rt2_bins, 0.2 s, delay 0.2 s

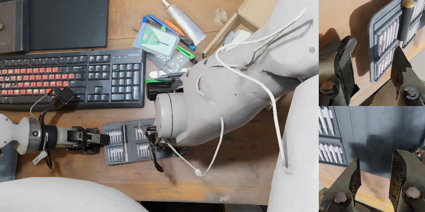R 210 -24 19, -14 33 -94, 14 -93 -34, 28. L 213 142 29, 4 -71 -71, 11 -70 71, 31. Camera 152 -201 854, 17 23 -96, 5 -97 -23

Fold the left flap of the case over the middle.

0 128 128 128 128 128 128 197 127 124 127 128 128 128 187
